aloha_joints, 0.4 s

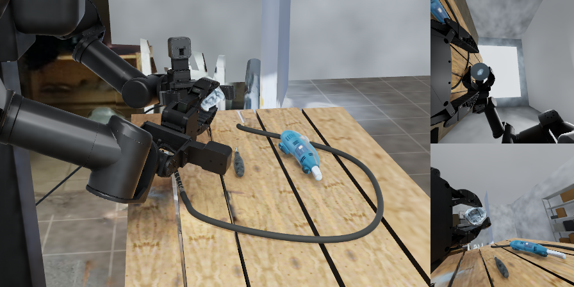R joints 25 -22 2 -97 -96 53 36, 281 -62 184, 54 82 18, -6 25 -97, 53. L joints 9 19 -30 -80 21 -39 -54, 272 -47 178, 23 -95 21, -97 -23 0, 105. Camera 173 -1234 547, 9 93 -37, 99 -10 -1
[0.163, 0.337, -0.524, -1.397, 0.373, -0.683, -0.946, 1.00, 0.439, -0.385, 0.036, -1.700, -1.669, 0.928, 0.633, 0.51]

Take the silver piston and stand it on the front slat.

[0.150, 0.328, -0.538, -1.405, 0.355, -0.666, -0.926, 1.00, 0.439, -0.385, 0.036, -1.700, -1.669, 0.928, 0.633, 0.12]
